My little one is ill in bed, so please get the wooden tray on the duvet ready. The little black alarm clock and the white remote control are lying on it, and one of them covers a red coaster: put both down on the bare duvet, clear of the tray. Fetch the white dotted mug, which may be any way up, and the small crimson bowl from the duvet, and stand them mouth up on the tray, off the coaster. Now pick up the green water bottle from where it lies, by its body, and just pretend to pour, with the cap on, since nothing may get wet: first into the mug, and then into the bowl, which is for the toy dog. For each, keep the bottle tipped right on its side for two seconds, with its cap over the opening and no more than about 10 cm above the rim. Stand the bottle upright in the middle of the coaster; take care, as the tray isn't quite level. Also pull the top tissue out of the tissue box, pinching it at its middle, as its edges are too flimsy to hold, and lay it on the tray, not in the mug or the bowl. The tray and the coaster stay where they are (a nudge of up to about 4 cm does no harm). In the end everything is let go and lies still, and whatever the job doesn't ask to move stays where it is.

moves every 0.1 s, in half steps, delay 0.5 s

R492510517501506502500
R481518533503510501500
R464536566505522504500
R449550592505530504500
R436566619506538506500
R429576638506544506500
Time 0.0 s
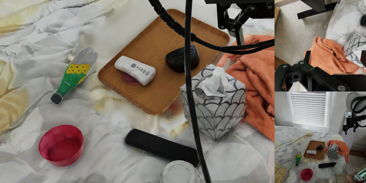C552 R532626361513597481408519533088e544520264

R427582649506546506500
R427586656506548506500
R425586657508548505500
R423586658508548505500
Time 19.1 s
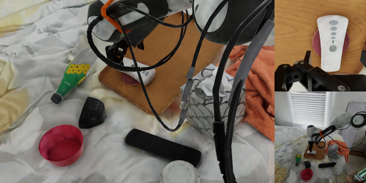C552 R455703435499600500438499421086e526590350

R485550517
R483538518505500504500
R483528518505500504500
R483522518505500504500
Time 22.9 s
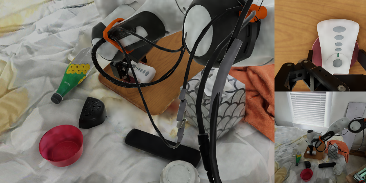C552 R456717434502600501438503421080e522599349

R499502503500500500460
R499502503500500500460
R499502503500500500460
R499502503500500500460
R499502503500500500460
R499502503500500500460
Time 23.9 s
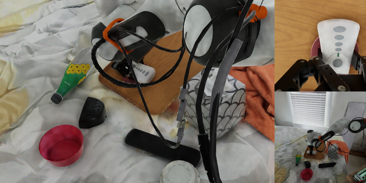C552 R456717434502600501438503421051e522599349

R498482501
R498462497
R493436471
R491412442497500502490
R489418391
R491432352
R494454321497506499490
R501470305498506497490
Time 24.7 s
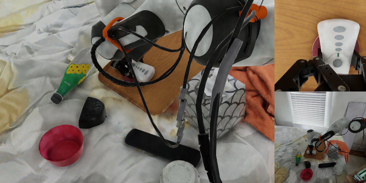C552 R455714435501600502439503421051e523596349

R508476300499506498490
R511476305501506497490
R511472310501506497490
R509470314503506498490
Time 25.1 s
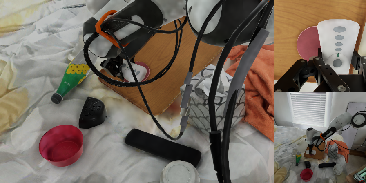C552 R449706422499600500440500420051e524584348

R504470317503506498490
R503470320503508498490
R505478340505508497490
R507484363506508498490
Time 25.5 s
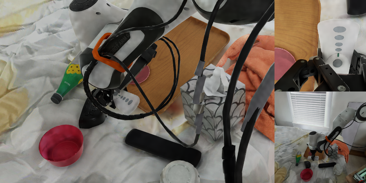C552 R445706398498600498439497421051e525572345

R511498403506506498490
R516510435506506498490
R517512468507506500490
R516510488507506500490
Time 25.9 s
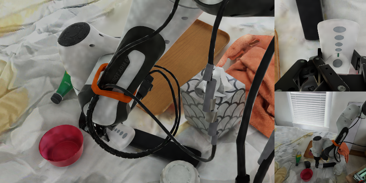C552 R442705369498600496439496421051e522561339

R514502496506506501490
R510498496506506501490
R507496496506506501490
R506494494506504501490
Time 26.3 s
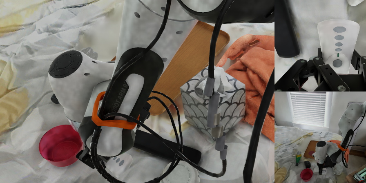C552 R441707356499600496438496421051e519558335

R505494492504504500490
R505494492504504500490
R506494494
R505492497
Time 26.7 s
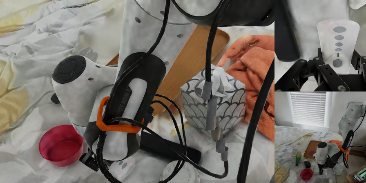C552 R442708356499600497438497422051e518558335

R507490500
R506490501
R504494502
hold
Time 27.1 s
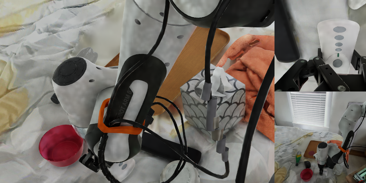C552 R442709355499600497437497422051e518558334

hold
R499504498
R499504498
R497504499
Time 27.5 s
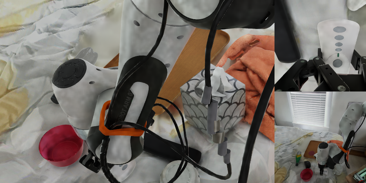C552 R443707355499600499437498423051e517557333

R497504499
R497504499
R497504499
R497504499
R497504499
R497504499
R497504499
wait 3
R497500502
R497500502
R497500502
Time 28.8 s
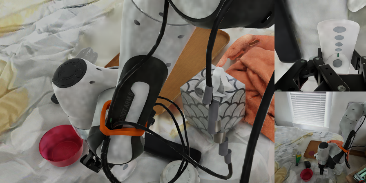C552 R443707355499600499437499423051e517556333

hold
hold
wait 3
R500504500503500501490
R498510501
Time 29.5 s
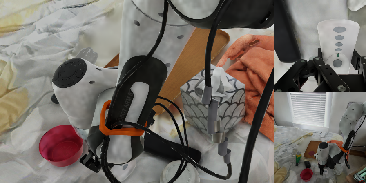C552 R443707355499600499436498423051e517557333

R498514501506500501490
R498518504508502502490
R499520506508502502490
R499518506508504502490
R499518506508504502490
R498518508508504502490
R498518508508504502490
R500518507508504502490
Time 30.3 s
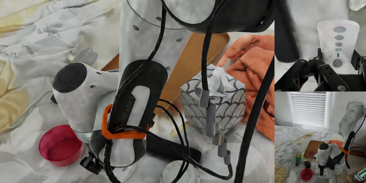C552 R442709355499600501438500422051e516558333

R499520506508504502490
R499518506506502501490
R499518506
R499520506
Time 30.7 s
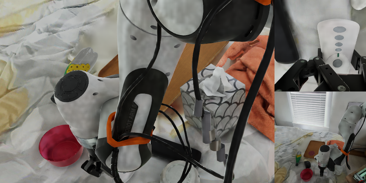C552 R442712355498600504438502422051e513559332

R500520507
R502524506
R500500500500500500490
hold
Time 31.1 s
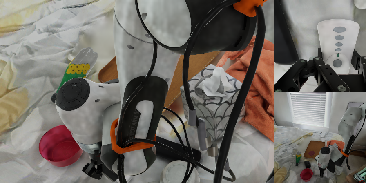C552 R442714356498600507438504422051e510560331

hold
hold
hold
hold
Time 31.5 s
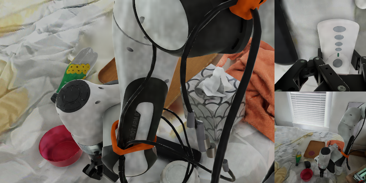C552 R442715356498600507438504422051e510560331

R502502499500500500537
R502502499500500500537
R502502499500500500537
R502502499500500500529
R502500499500500500520
R503500501500500500511
hold
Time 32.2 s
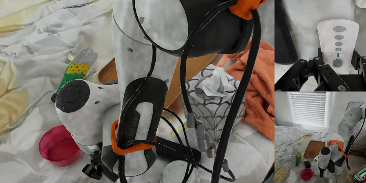C552 R441715356498600507438504422059e510560331

hold
hold
hold
hold
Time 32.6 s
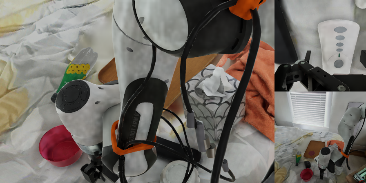C552 R442715356498600507438504422088e510560331

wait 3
R502478499
R502456496
R518418491493506493500
R535382485486512485500
R566382481473522472500
R592394477464528462500
R605418471456532457500
R604438466450534459500
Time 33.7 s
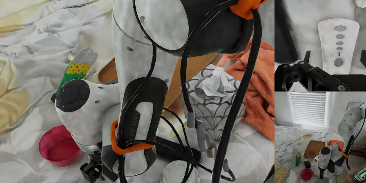C552 R441713356498600507437504422088e512558330

R594450466445536462500
R587454468442536466500
R578456469440538469500
R570460469438538473500
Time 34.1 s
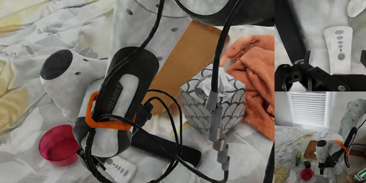C552 R452698355514599493428505431088e520551330

R559470469439536479500
R548478471444532483500
R531498471456526490500
R518512469465520494500
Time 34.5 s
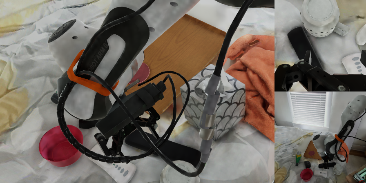C552 R469691352531589466417507444088e525551332

R502514470476512499500
R493512474481506500500
R485500481487504501500
R482490487489504502500
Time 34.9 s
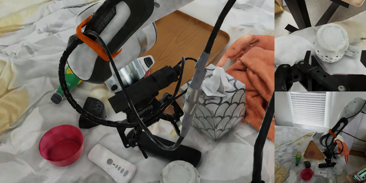C552 R480688349533575443410507456088e529555337

R483486492492504503500
R483484492492504503500
R485484491492502503500
R485484491492502503500
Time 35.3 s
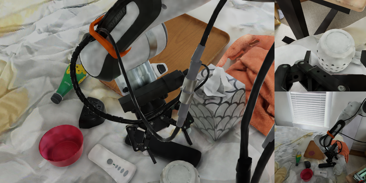C552 R483693346532569435408505461088e530560341

R486486493492502503500
R490492495
R493496497
hold
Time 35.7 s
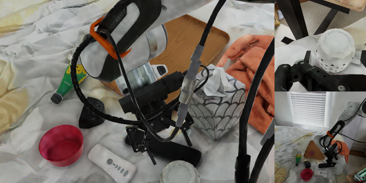C552 R483693346532568434408505461088e530561342

hold
hold
hold
hold
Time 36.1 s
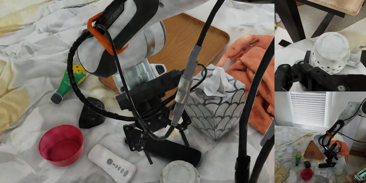C552 R481691345530566431407503462088e530561342

hold
hold
R509514487
R515526476
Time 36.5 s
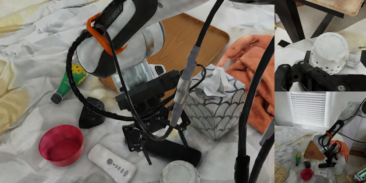C552 R481691345530566431408502462088e529562342

R521538463
R523548454498500501500
R521546458
R519540467
R514530477
R510520486
R507514493505498504500
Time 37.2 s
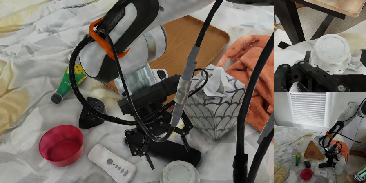C552 R482694342531564430408503462088e529563342

R505510497507498503500
R505510497507498503500
R505508497507498503500
R506508498
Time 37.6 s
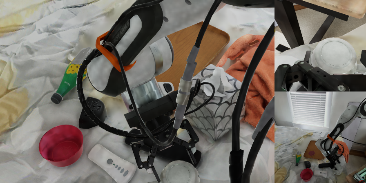C552 R485699337530563428407502462088e529565343

R506506498
R506506498
R507504500
R508500502
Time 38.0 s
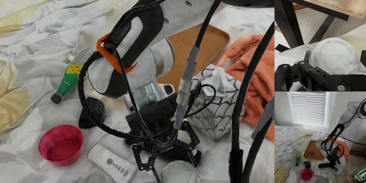C552 R485699337530563429407502462088e529565343

R507496503
R507494503
R504494502
R503496501
